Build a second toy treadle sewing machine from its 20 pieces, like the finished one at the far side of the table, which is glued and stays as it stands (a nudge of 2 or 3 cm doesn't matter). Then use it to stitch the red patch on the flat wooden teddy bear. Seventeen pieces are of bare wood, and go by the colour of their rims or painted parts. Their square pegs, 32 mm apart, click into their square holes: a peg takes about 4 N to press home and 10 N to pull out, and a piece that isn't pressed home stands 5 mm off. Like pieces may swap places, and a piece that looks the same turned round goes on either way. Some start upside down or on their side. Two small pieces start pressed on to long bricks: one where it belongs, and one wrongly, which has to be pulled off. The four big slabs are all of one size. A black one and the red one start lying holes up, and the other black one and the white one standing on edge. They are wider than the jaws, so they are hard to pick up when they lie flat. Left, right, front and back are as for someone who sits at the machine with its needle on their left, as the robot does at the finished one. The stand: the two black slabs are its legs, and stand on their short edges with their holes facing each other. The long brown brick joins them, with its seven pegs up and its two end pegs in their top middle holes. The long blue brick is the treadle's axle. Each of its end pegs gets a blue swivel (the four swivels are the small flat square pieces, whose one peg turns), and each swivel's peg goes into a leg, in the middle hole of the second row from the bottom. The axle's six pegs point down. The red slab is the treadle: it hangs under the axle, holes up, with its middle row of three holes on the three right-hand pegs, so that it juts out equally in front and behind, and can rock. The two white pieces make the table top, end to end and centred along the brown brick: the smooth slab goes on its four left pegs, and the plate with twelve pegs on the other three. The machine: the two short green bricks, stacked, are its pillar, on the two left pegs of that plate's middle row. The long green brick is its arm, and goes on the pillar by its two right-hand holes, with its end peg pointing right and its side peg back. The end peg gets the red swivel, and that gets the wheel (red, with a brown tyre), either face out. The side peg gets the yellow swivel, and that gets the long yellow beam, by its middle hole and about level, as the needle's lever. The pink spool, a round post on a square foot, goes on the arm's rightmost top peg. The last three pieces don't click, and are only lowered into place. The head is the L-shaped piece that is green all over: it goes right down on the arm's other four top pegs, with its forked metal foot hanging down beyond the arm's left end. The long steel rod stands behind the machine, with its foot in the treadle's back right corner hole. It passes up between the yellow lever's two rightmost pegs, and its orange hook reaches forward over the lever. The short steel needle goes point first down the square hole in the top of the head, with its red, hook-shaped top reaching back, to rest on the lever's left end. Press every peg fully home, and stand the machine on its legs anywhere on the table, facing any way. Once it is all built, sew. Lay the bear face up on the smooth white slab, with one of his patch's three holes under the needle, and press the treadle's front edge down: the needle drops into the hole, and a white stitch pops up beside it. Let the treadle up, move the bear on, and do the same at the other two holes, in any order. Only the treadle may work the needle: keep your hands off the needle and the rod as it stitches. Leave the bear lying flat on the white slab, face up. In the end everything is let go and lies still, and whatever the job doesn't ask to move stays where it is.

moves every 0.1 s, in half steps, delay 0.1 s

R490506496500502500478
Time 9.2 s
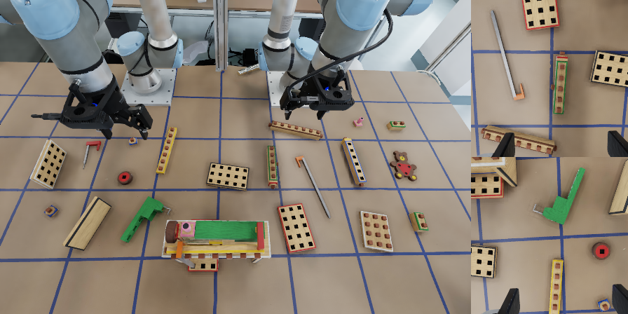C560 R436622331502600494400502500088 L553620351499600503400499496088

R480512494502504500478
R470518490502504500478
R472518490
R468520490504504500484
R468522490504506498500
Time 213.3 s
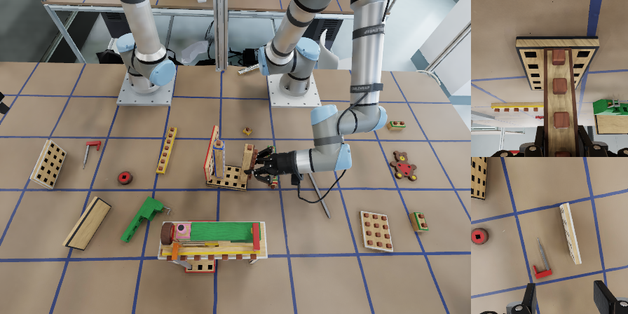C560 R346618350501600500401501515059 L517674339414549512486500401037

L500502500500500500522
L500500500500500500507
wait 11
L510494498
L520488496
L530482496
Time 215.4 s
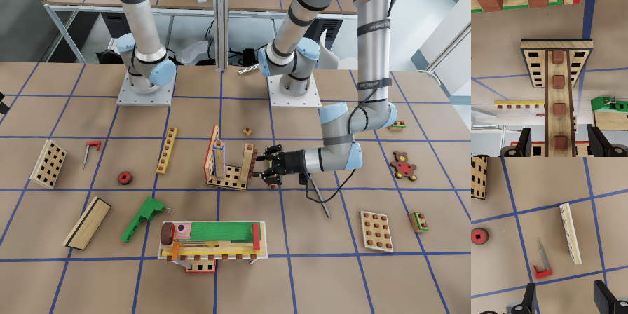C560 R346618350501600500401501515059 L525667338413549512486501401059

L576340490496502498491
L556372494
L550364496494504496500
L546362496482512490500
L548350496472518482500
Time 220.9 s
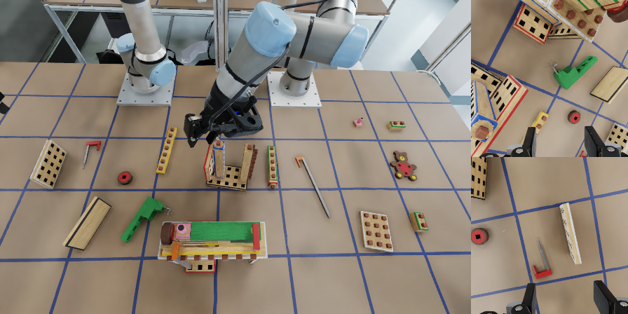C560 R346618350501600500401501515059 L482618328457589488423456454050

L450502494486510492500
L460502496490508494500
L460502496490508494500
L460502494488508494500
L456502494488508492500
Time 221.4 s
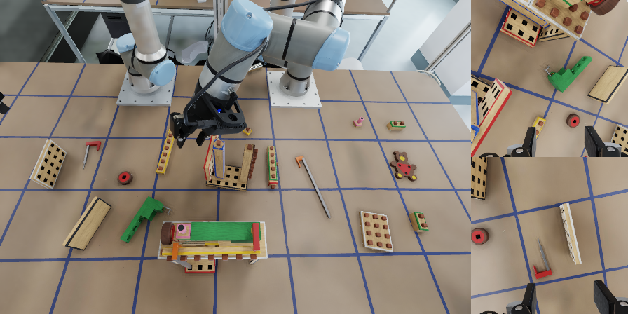C560 R346618350501600500401501515059 L475618327459590484419456460050

L452502494486510492500
L450502494486510492500
L450502494486510492500
L450502494486510492500
L460502496488508492500
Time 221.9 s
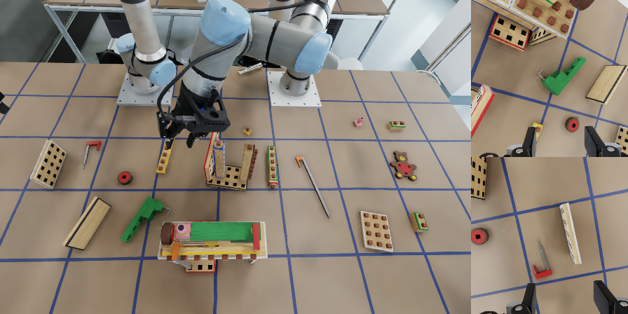C560 R346618350501600500401501515059 L468619326462590479415457468050

L460502496488508492500
L458502496488508492500
L456502496488508492500
L452502494488508492500
L450502494486510492500
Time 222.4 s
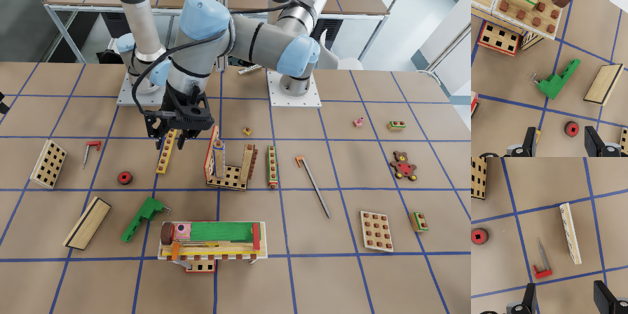C560 R346618350501600500401501515059 L462619325465590476413459473050

L450502494486510492500
L450502494486510492500
L460502496490508494500
L460502496490508494500
L458502496488508494500
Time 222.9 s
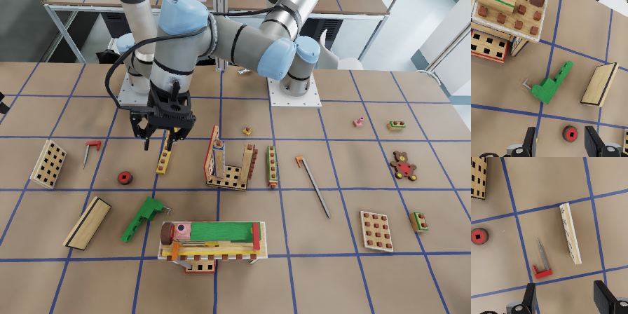C560 R346618350501600500401501515059 L455620324467590471410461481050

L456502494488508492500
L452502494486508492500
L450502494486510492500
L450502494486510492500
L448502494486510492500
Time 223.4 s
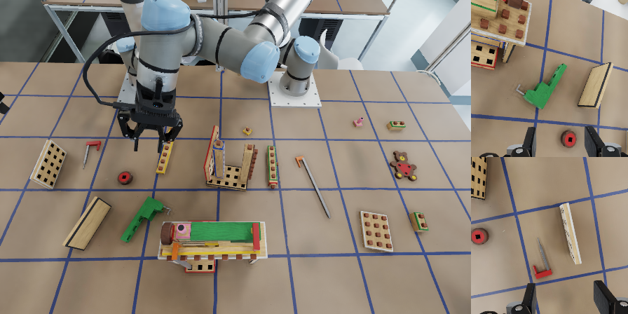C560 R346618350501600500401501515059 L448620323469589467408464487050

L460500496488508494500
L460502496488508492500
L458502496488508492500
L456504496488508492500
L452504496488508492500
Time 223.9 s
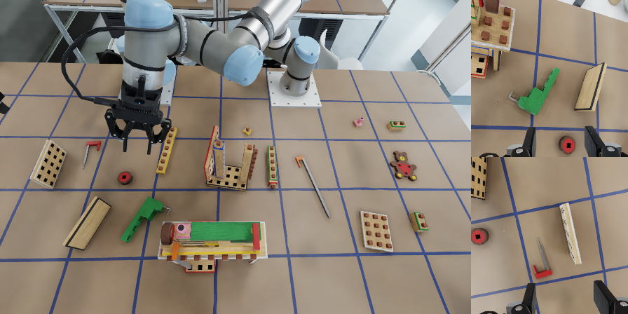C560 R346618350501600500401501515059 L443621323471588463406466493050

L450504494486510492500
L450504494486510492500
L450504494486510492500
L460504496488508494500
L460508496490508494500
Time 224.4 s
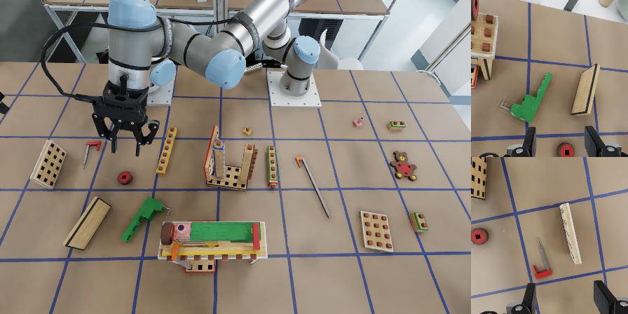C560 R346618350501600500401501515059 L435622322473586458405470500050

L460510496488508492500
L458514496488508492500
L456516496486508492500
L454518496486510492500
L454518494486510492500
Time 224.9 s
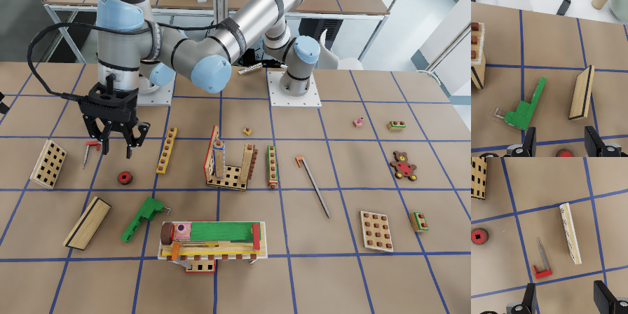C560 R346618350501600500401501515059 L429624321475585453404474505050

L454520494486510492500
L464514496490508494500
L466518496490508492500
L466522496488508492500
L466526496488508492500
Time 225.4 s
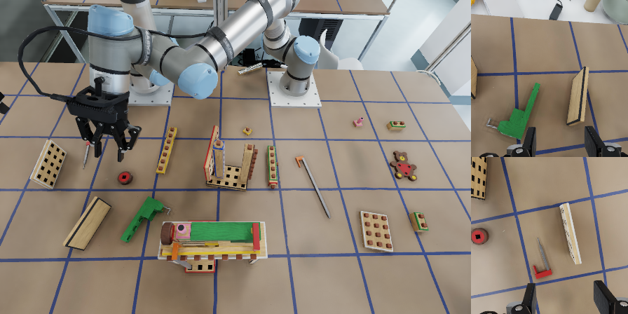C560 R346618350501600500401501515059 L424626320476583450403478511050

L464530496486508492500
L464532496486510492500
L462532496486510492500
L462532496486510492500
L470524498490508494500
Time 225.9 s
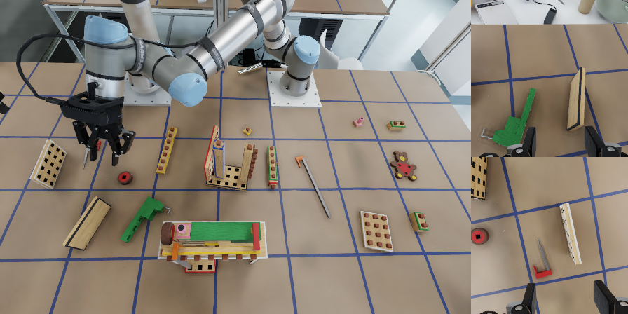C560 R346618350501600500401501515059 L419631319477580445403483517050

L472526498490508494500
L474530498488508492500
L474534496488508492500
L472538496486508492500
L472540496486510492500
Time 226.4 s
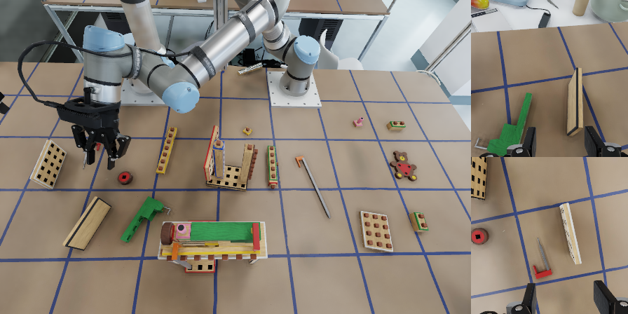C560 R346618350501600500401501515059 L415635319477578441403488521050

L472540498486510492500
L472542498486510492500
L478534500490508492500
L478534498490506494500
L478534498492506494500
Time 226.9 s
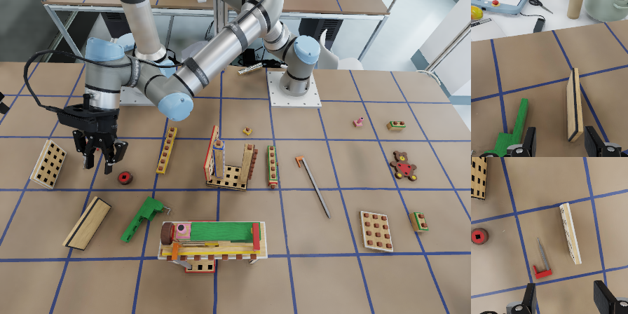C560 R346618350501600500401501515059 L411641318477574437404493527050

L476536498492504496500
L474538498492506496500
L474540498492506496500
L472540498492506496500
L472542498492506496500
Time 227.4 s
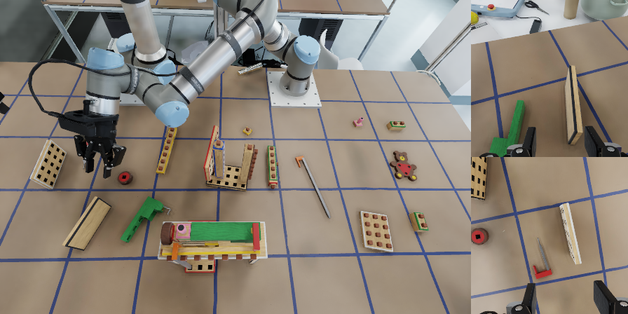C560 R346618350501600500401501515059 L408647318477572435405497530050

L476536498494504496500
L476536498496502496500
L476536496
L474538496
L474540496
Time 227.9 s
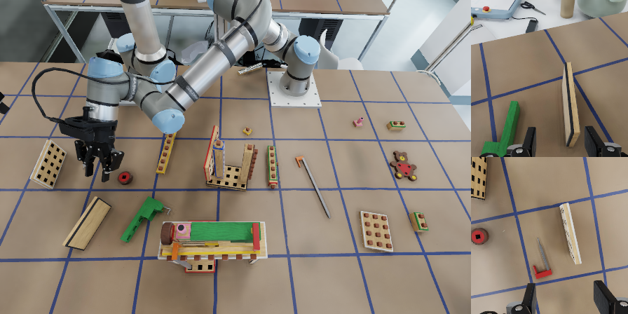C560 R346618350501600500401501515059 L404652317478571433405500531050

L472542496
L472542496
L472542496
L474538498
L478536496
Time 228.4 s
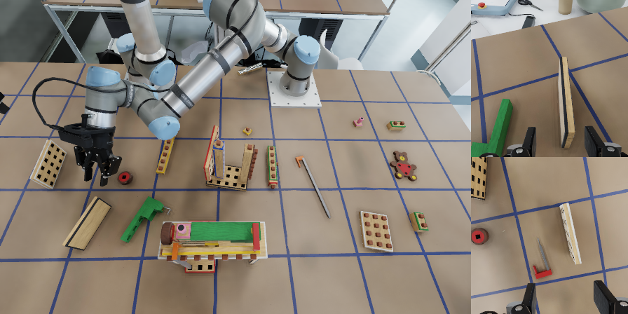C560 R346618350501600500401501515059 L400659316478571433405500531050

L480532494
L482530492
L484528490
L486524490
L488522490
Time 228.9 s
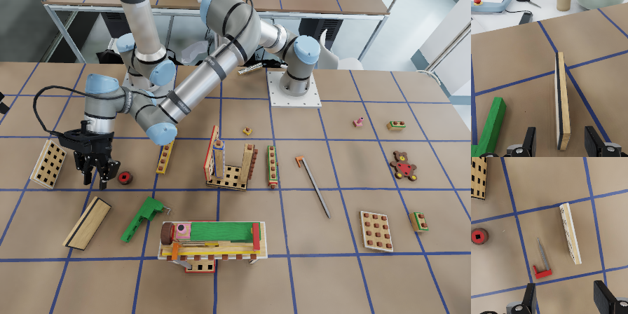C560 R346618350501600500401501515059 L398664315478571433405500531050

L488520492
L490518492
L490516492
L492514494
L492512494
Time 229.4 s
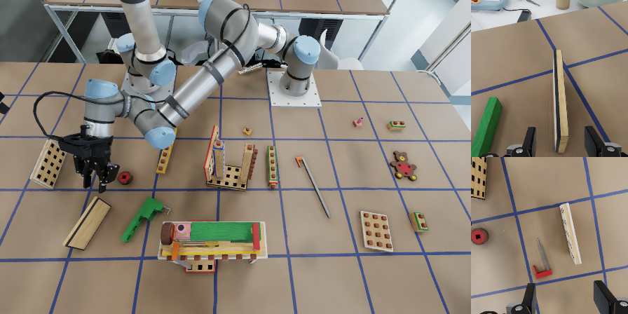C560 R346618350501600500401501515059 L396667314478571433405500531050

L494512496
L494510496
L494510496
L494510496
L494508496
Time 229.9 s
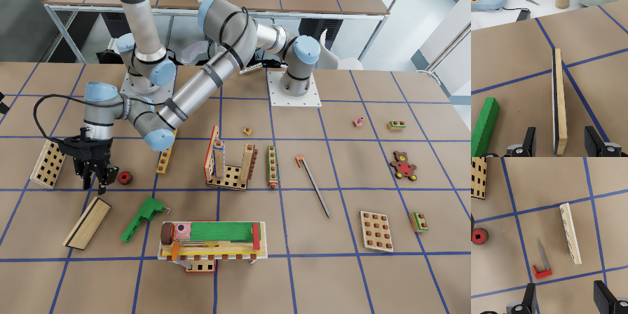C560 R346618350501600500401501515059 L396668313478571433405500531050

L496508496
L496508496
L496508498
L496508498
L496508496
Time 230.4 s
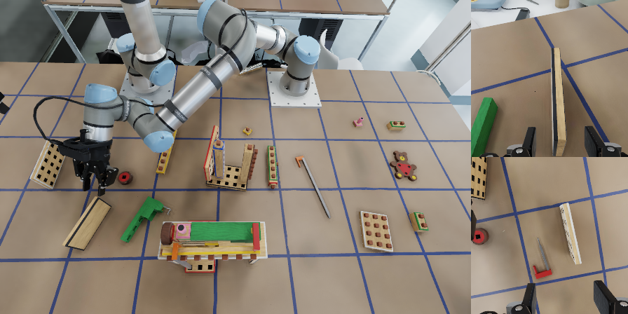C560 R346618350501600500401501515059 L395669313478571433405500531050

L496508496
L496508496
L496508496
L498506498
L498504498
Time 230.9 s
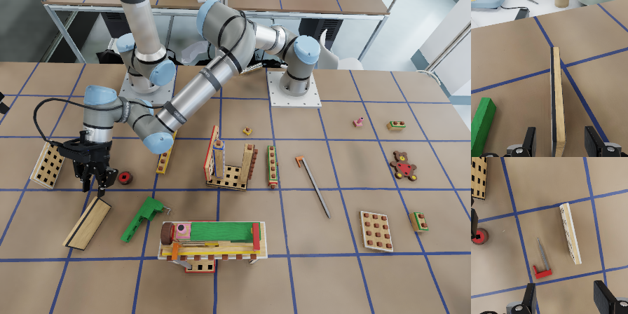C560 R346618350501600500401501515059 L394671312478571433405500531050

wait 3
L498510492
L496516486
L494522480
L494520482
L494520482
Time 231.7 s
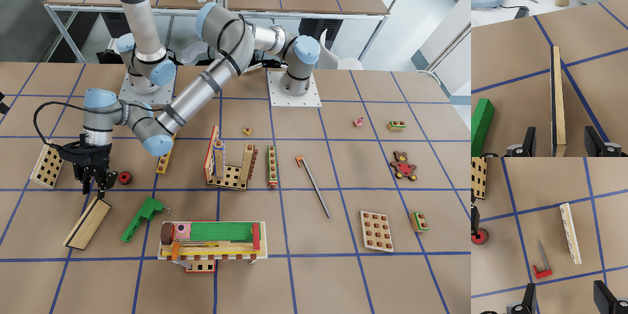C560 R346618350501600500401501515059 L394672310478571433405500531050

L494520482
L494520482
L494518482
L494516484
L494516486
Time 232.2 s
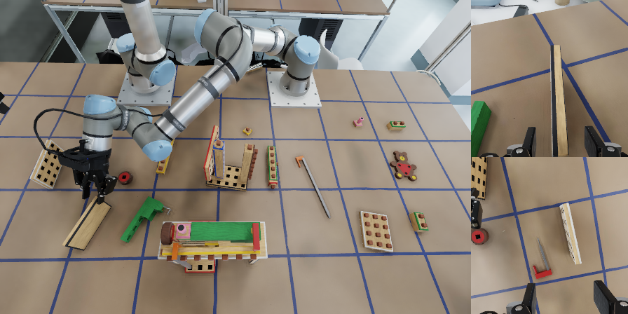C560 R346618350501600500401501515059 L393676307478571433405500531050

L494514486
L496514488
L496512488
L496510490
L498508492
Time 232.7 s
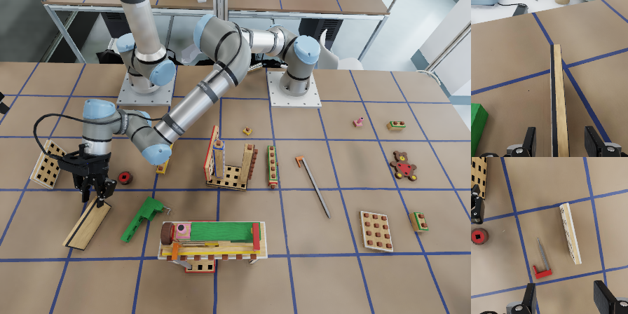C560 R346618350501600500401501515059 L392678305478571433405500531050

L498508492
L498508494
L498508494
L498506494
L498506494
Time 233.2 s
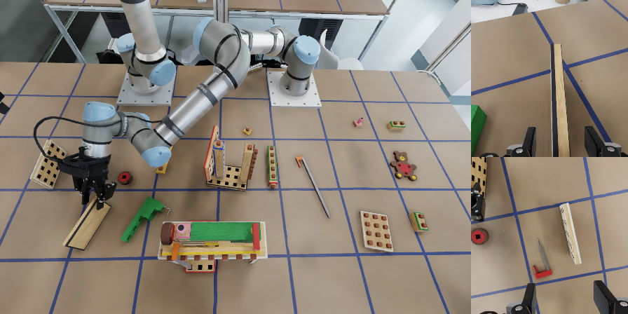C560 R346618350501600500401501515059 L392679304478571433405500531050

L498506494
L498506494
L498506494
L498506494
L498506496
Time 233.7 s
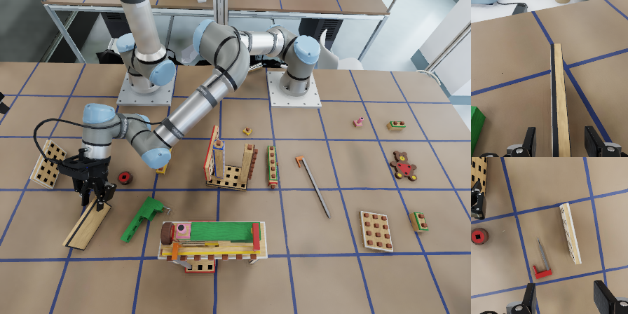C560 R346618350501600500401501515059 L392680304478571433405500531050

L498506496
L498506496
L498504496
L498502496
hold
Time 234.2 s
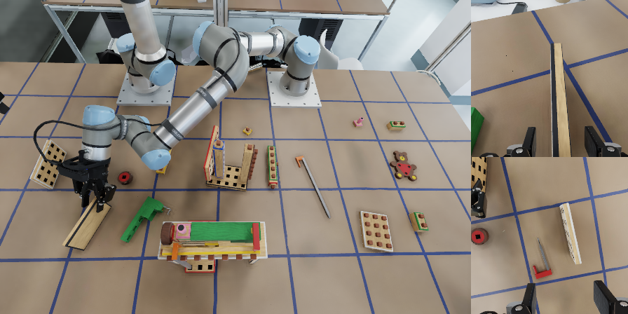C560 R346618350501600500401501515059 L391680303478571433405500531050

L500502498500500500460
L500500500500500500460
L500500500500500500460
hold
L500500500500500502463
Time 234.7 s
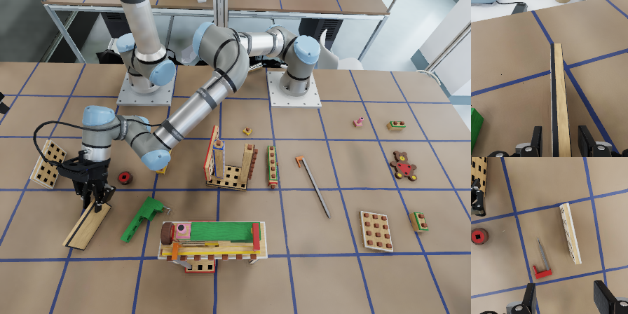C560 R346618350501600500401501515059 L391681303478571433405500531024

L500500500500500502477
L500500500500500502484
L500500500500500500484
L500500502500500500484
hold
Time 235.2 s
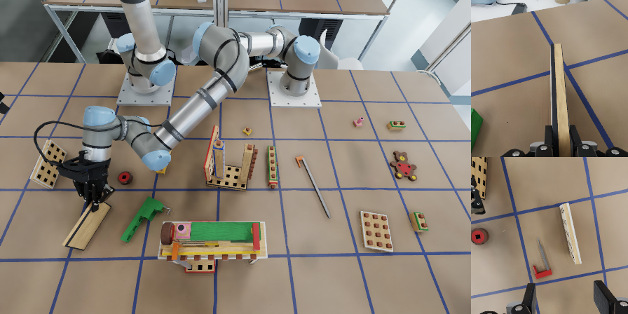C560 R346618350501600500401501515059 L391681302477571433405499531017

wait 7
L500480502
L500458502
L504420502
L506382502
L522350508
L536332514
L536366514
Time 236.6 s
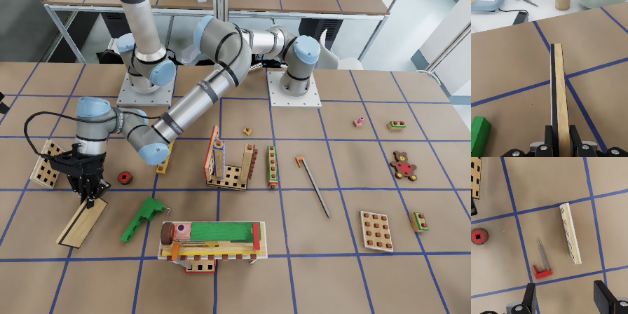C560 R346618350501600500401501515059 L393667303478571433405500531017

L548366518498502498490
L560364522496504498490
L568358524484512490490
L574354526474520484490
L578354528464526478490
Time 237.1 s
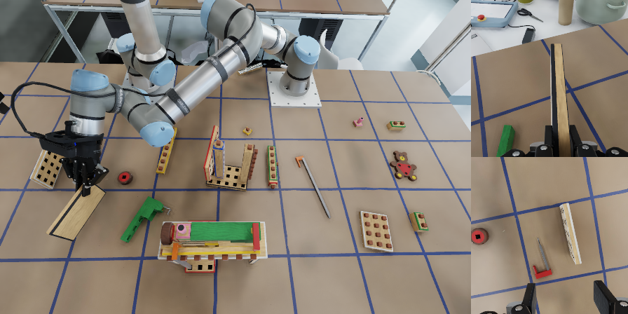C560 R346618350501600500401501515059 L401647306477569432406503534017

L580356528458532474490
L588364532454534472490
L596370535452534472490
L588398532460528476490
L576424528468522482490
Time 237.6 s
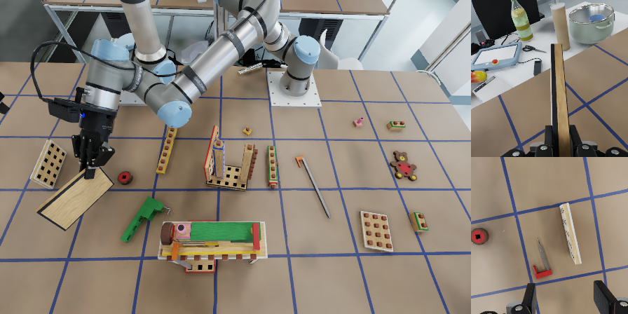C560 R346618350501600500401501515059 L412630310474558423414522546017

L564446524474518486490
L554460520478514488490
L548466518482514490490
L546470518482512490490
L538474514486510492490
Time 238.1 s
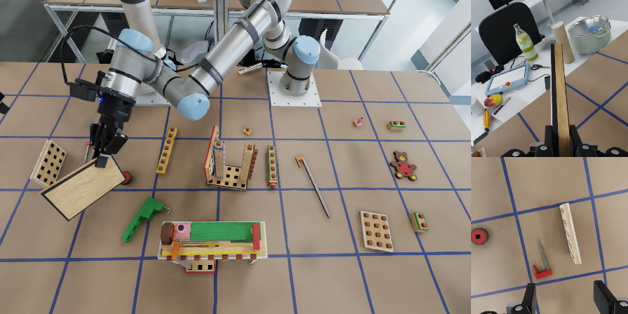C560 R346618350501600500401501515059 L422622314470549418421536550017

L538478514486510492490
L538482514486510492490
L542484516486510492490
L544486518486510492490
L546486518484510492490
